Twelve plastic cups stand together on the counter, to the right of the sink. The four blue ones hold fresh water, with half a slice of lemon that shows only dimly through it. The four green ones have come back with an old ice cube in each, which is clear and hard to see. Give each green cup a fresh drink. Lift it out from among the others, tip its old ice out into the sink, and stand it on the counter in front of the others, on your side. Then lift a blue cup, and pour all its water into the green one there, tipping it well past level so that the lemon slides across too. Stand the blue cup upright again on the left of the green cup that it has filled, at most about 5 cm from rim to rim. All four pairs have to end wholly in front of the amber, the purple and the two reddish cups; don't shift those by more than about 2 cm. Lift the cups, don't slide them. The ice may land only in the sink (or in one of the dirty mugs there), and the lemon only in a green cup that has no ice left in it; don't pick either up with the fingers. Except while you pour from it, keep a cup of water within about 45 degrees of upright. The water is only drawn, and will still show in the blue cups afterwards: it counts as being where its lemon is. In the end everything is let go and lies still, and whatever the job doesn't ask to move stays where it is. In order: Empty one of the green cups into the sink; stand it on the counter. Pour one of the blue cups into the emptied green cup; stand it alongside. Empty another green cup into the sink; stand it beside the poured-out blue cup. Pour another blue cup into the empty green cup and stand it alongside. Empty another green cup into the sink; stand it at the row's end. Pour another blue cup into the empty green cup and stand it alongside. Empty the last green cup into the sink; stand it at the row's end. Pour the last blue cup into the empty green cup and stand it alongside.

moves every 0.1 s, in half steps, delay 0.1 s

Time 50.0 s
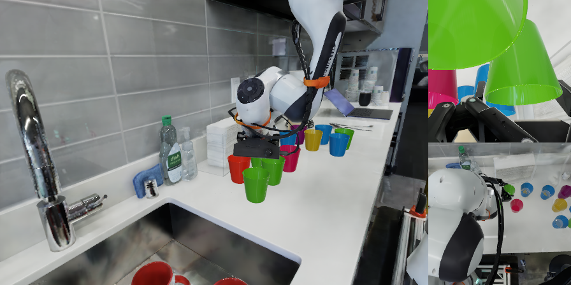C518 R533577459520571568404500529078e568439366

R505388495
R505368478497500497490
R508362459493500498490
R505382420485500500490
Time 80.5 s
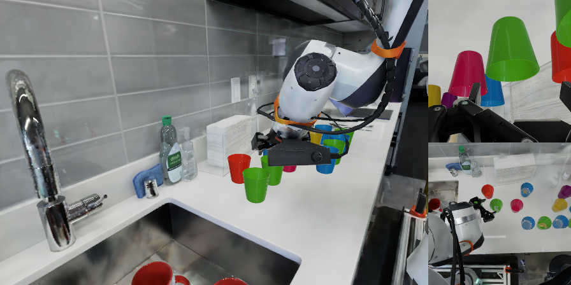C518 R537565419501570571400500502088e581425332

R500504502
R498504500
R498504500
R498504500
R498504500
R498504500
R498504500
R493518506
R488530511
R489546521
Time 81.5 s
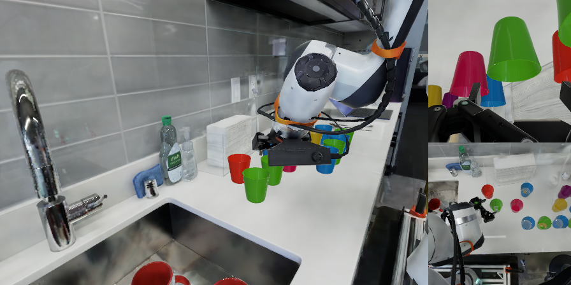C518 R538566419501571571400500502088e581425333

R492558533
R495556545
R498552550
R499540552
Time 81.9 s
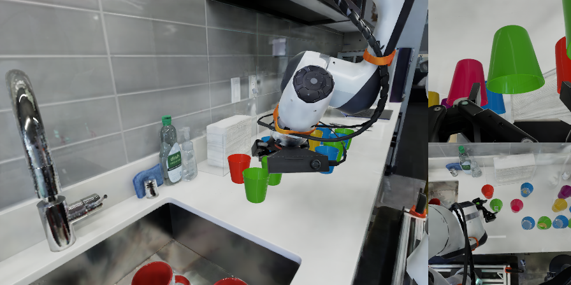C518 R537572421501571570400500501088e580427341

R499530554
R500522549
R503514543
R502510532
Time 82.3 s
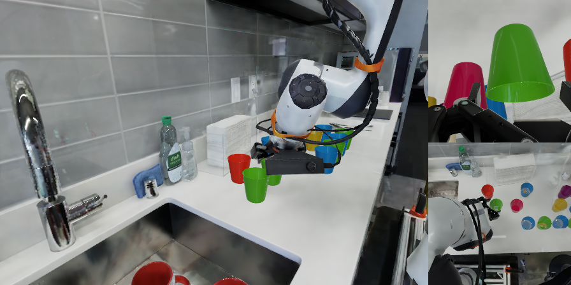C518 R538575427501572570400499502088e579429349

R502508522
R500506516
R500504515
R500502515
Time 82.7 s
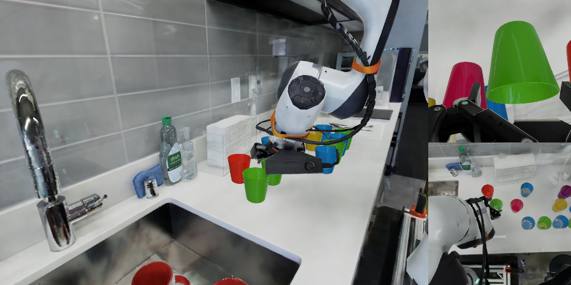C518 R538576428501572569400499502088e579429351

R500502515
R499502513
R500504506
R497502503502500500460
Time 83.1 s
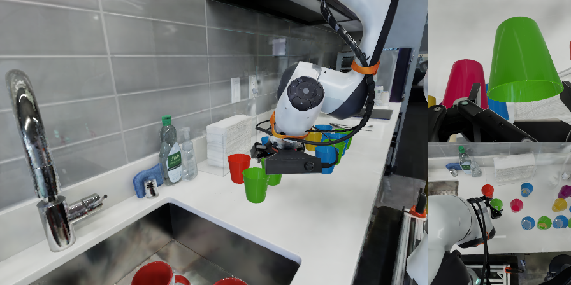C518 R538576430501571570400500502088e579430352

R496500499502498500460
R495498497500498500460
R497498497500500500460
R500478498500500500460
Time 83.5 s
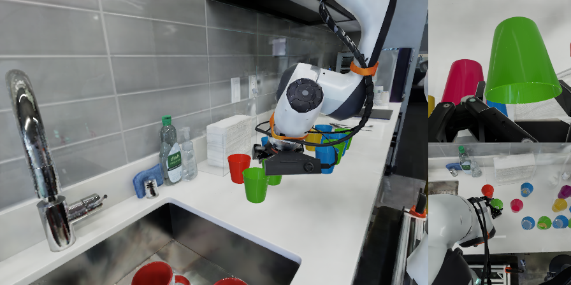C518 R538577430501571571400500502078e579430353

R500458498500500500460
R501422498
R503390495
R500368484498500499490
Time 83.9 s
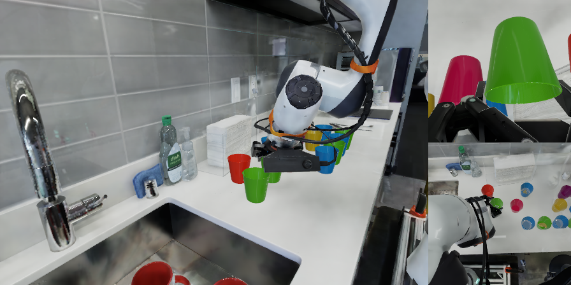C518 R537574431501571570400499502078e579429350

R499358471496500499490
R495376446490502501490
R492396428486502501490
R487426406482502501490
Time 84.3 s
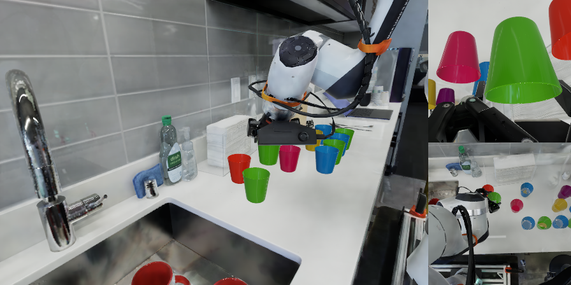C518 R534558429502574567400498505078e582425333

R481448393478504502490e534506347
R473468377474504504490
R466480366470506505490
R461486355467508506490
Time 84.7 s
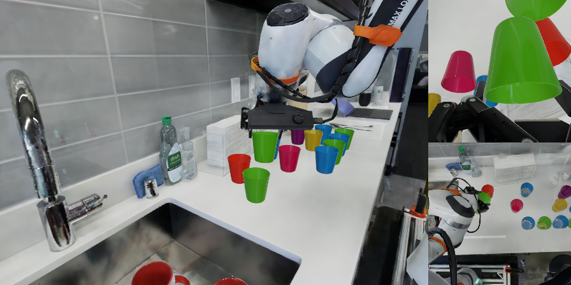C518 R527552415502583556401496510078e586425318

R460490349462508505490
R454490342458510506490
R449492340456510507490
R445494341455510509490
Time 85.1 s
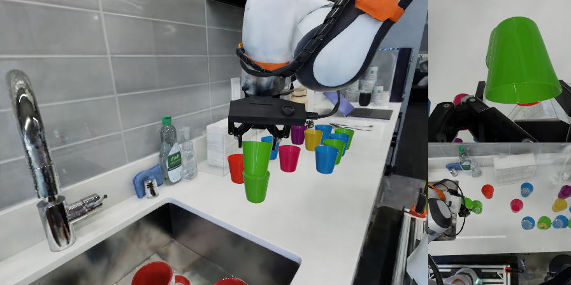C518 R518552391502593537402495517078e596425312

R441496342453510510490
R436504347451512510490
R432512352451512510490
R426530356449512511490
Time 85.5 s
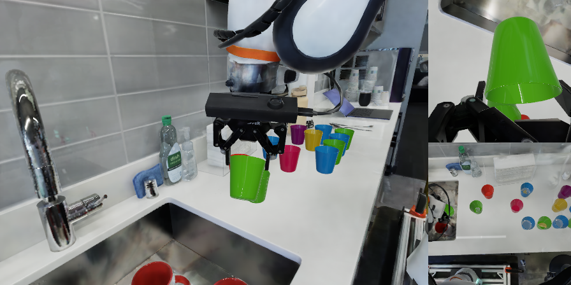C518 R509554366498599515404494526078e600425315

R423548359449512509490
R424558371451512508490
R421564384453512510490
R426558405461512510490
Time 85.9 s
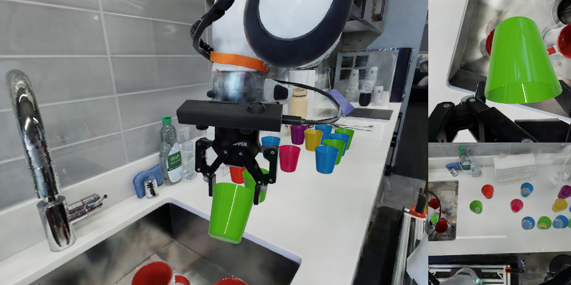C518 R500560342494599489406498534078e594424321

R431552425468510510490
R448532459479506507490
R461516485489504507490
R472502505496502507490
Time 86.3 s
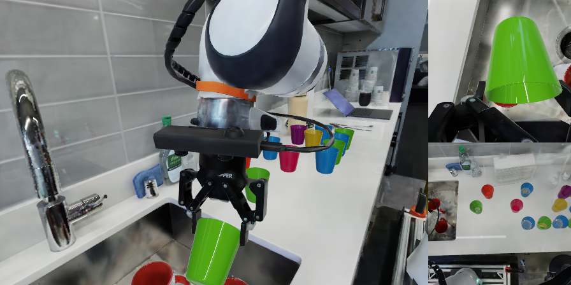C518 R494568329493596474408503538078e582425325

R478494510498502509490
R482492509498500509490
R484490508498500509490
R487492507500500506490
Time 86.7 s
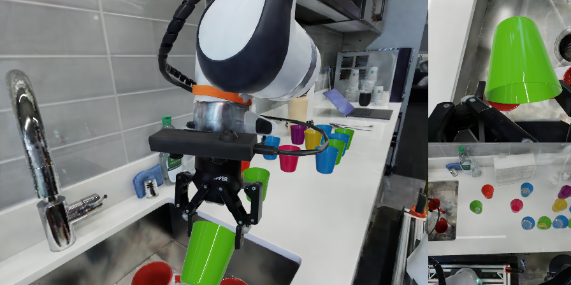C518 R492569329491596473408503539078e579425326

R491494506
R497498503
hold
hold
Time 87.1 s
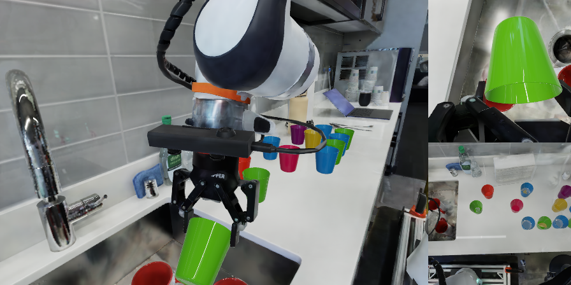C518 R490568330489596473408501539078e579425326

hold
R501500498489500505490
R501498498478500510490
R501498496461500516490
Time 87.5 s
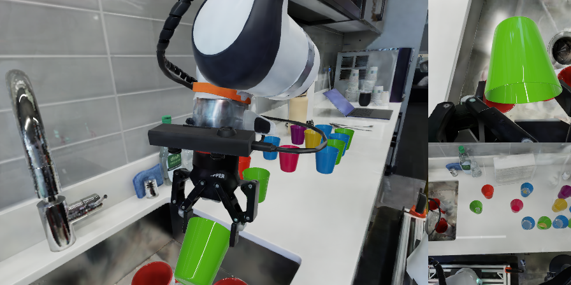C518 R490568330487595471408500539078e579425326

R504498493449498517490
R502496491437498522490
R496494491430498526490
R490492494429498528490
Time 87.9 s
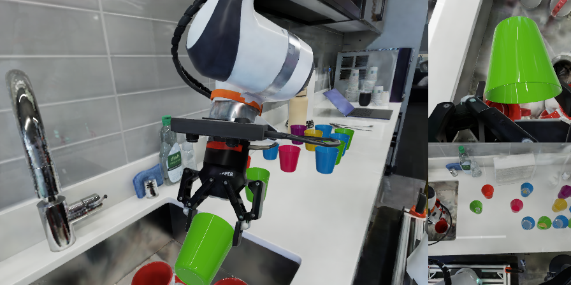C518 R491567328477583448408499539078e577426329

R489494497429498528490
R489498497438498524490
R489502497445498520490
R495502497460498512490
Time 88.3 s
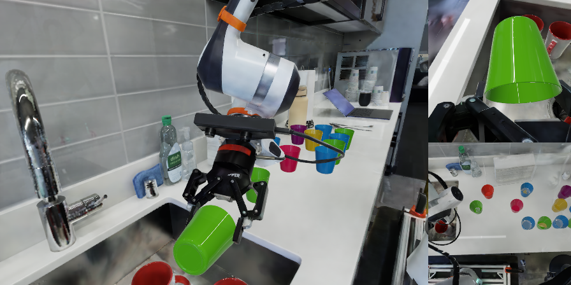C518 R490565328467557425408498540078e568428337

R500502498470498505490
R519496510488500495490
R536488522502502485490
R571478544518506473490
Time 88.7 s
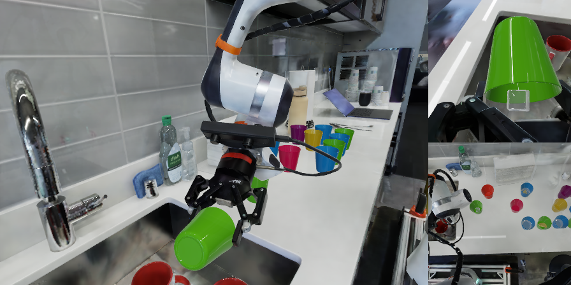C518 R490567329464547420408499540078e562432342

R604472562533510461490
R635464584545516451490
R652456594555520447490
R654460603559524446490
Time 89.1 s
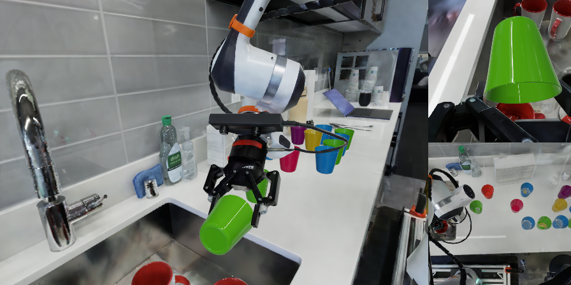C518 R502567341472566430410508543078e573428338

R652468610562526445490
R646484620564526445490
R639496626564526445490
R635506633564526445490
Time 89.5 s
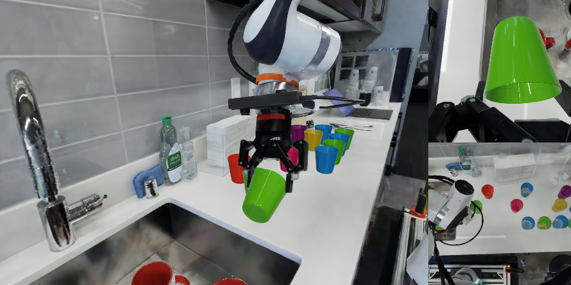C518 R522564361488589456418516555078e592424328

R632510638564526443490
R630512640566524442490
R629512643566524442490
R625512644566524444490
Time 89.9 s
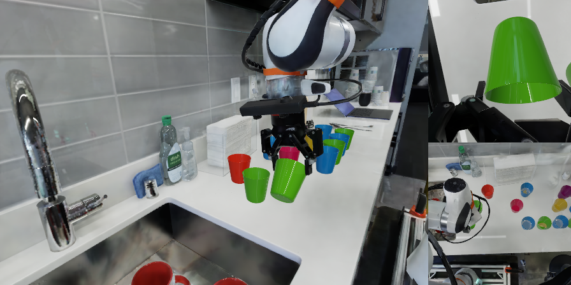C518 R541564383512598487430518569078e594424322

R623514644564524445490
R616516642561522447490
R607518644559522448490
R590526636553518456490
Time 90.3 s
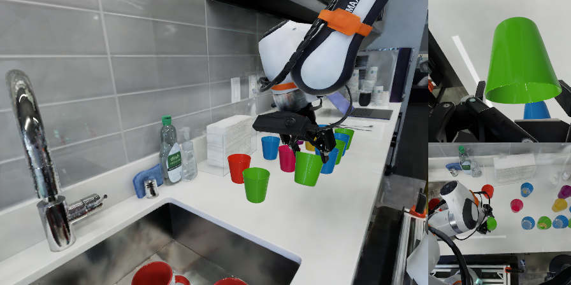C518 R561565404540590517442511581078e588424325

R581532626545518460490
R561542602533514469490
R544548586527510477490
R526550562517506485490
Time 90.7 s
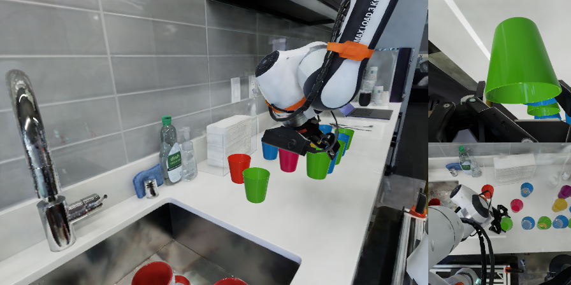C518 R574569420557576531449503586077e582426340

R515548544512504491490
R510538531509502494490
R508528525507502496490
R507514519507500496490
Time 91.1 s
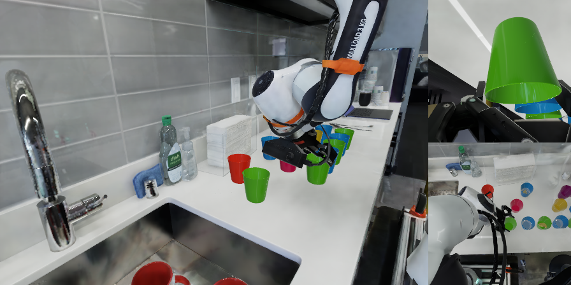C518 R576576424560573532451502587077e579430352

R506504517507500496490
R508504515507500496490
R507504513505500497490
R507504513505500497490
